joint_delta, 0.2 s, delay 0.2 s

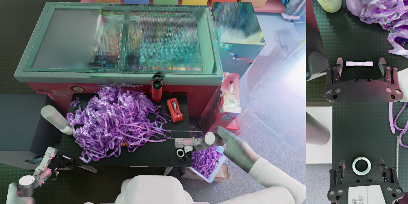R joints 79 73 -100 -116 34 22 50, 305 -159 66, -3 53 -85, 100 5 0, 65. L joints 64 48 -48 -101 -38 18 -43, 271 501 29, 66 -24 -71, -34 -94 0, 70. Camera 52 11 1128, 47 -1 -88, 1 -100 1

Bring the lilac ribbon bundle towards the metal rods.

R500500500500500500500501 L487513527519505489508500
